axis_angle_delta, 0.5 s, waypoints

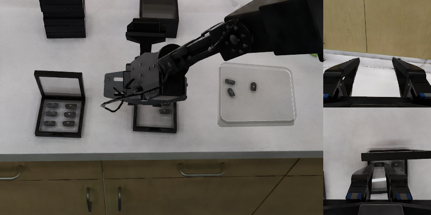R 453 -126 31, 44 -17 -88, -24 -97 7, 20. L 292 313 488, 99 7 10, 7 -100 -2, 65. Camera 1 0 701, 53 -19 -83, -21 -97 9

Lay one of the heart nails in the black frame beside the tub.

right position: -0.1 0.0 -0.3; rotation: -0.44 0.78 -0.45 0.3; gripper: 1.7
left position: 0.0 0.0 0.0; rotation: 0.97 -0.23 0.02 0.2
